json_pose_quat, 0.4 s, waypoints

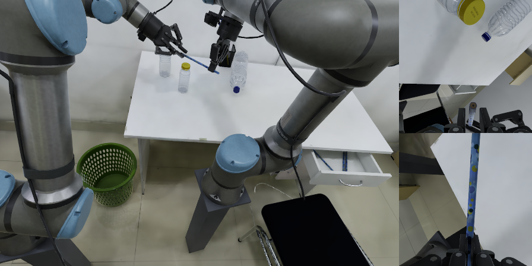R 354 -335 968, -32 38 -87, 56 -66 -50, 7. L 448 -244 977, -35 -77 -53, 52 -63 57, 19. Camera -332 0 1478, 58 -29 -76, -28 -95 15
{"right": {"position": [0.354, -0.335, 0.968], "rotation": [0.244, -0.907, -0.332, 0.087], "gripper": 0.007}, "left": {"position": [0.448, -0.244, 0.977], "rotation": [0.391, 0.858, 0.174, -0.285], "gripper": 0.019}}

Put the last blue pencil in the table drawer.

{"right": {"position": [0.354, -0.335, 0.972], "gripper": 0.000}, "left": {"position": [0.451, -0.238, 0.986], "rotation": [0.391, 0.858, 0.173, -0.285], "gripper": 0.018}}
